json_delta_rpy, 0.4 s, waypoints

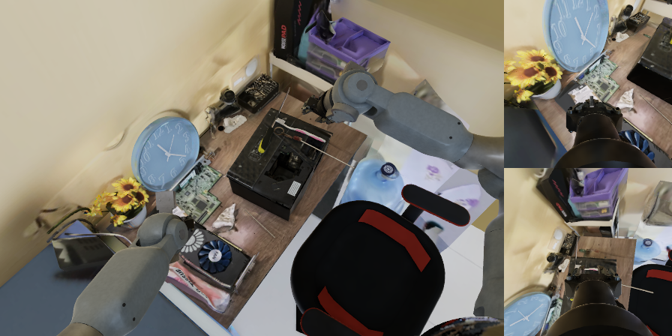R 665 -321 208, 51 -12 -85, -72 -60 -35, 42. L 624 140 45, 46 -19 -87, -38 -92 0, 11. Camera 152 172 994, 47 -27 -84, -50 -87 0

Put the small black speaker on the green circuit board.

{"right": {"position": {"x": 0.0, "y": -0.2, "z": -0.1}, "grip": 0.42}, "left": {"position": {"x": 23.6, "y": -18.7, "z": 19.8}, "rotation": {"roll": -0.1, "pitch": -0.1, "yaw": 7.2}, "grip": 0.00}}
